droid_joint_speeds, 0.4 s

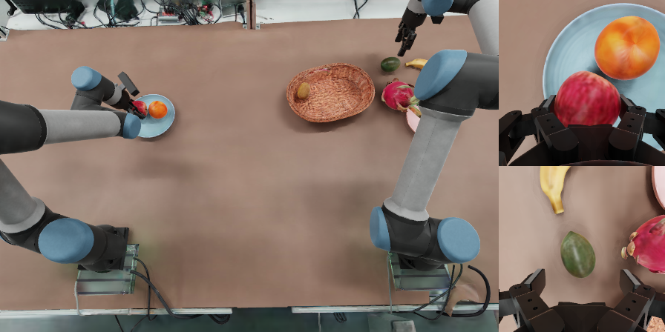R joints -192 -43 57 -92 -91 86, 749 -554 120, -21 3 -98, -97 15 21, 85. L joints -197 -68 127 -163 -95 36, 529 476 49, 21 -16 -96, -80 -60 -7, 68. Camera -101 4 1053, 36 3 -93, 0 -100 -3

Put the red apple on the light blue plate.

[0.00, 0.00, 0.00, 0.00, 0.00, 0.00, 0.00, 0.00, 0.00, -0.01, 0.00, 0.00, 0.00, 0.66]
